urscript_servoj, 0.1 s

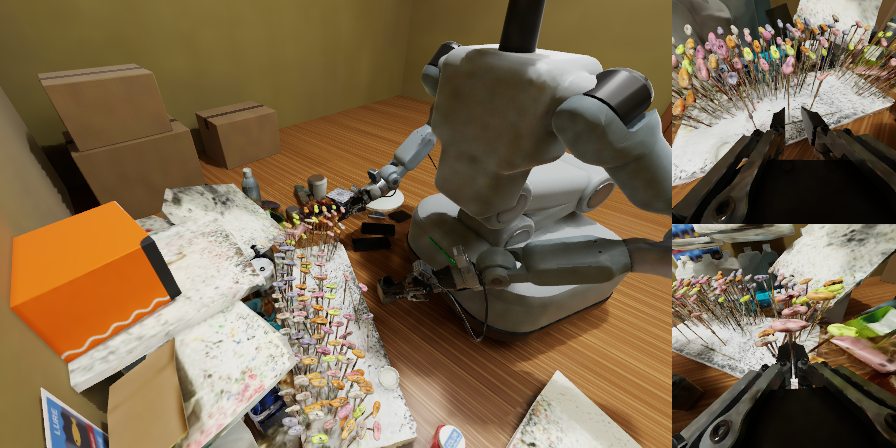R joints -115 57 35 94 32 26 -16, 269 -343 181, 90 23 -37, 23 -97 -6, 3. L joints 100 -55 0 -112 -12 0 -13, 288 72 204, 78 -41 -47, -47 -88 0, 22. Camera 642 532 890, -30 -73 -61, -92 38 0
servoj([-2.0061, 0.9976, 0.6163, 1.6366, 0.5548, 0.4456, -0.2781]) # right
rq_move(247) # right
servoj([1.7477, -0.9553, -0.0078, -1.9633, -0.2117, 0.0030, -0.2275]) # left
rq_move(200) # left

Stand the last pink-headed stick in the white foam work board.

servoj([-2.0638, 0.9814, 0.6540, 1.7066, 0.5715, 0.4270, -0.2693]) # right
rq_move(255) # right
rq_move(199) # left
